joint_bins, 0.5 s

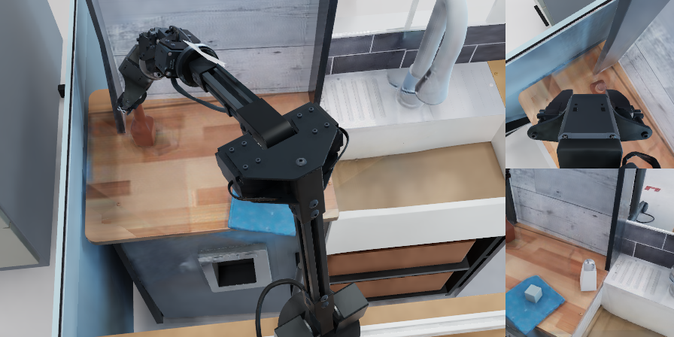R joints 27 14 10 27 46 -50, 340 225 159, 23 42 -88, 87 -49 -1, 43. Camera -190 93 849, 50 -3 -87, -6 -100 0

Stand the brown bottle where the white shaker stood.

done
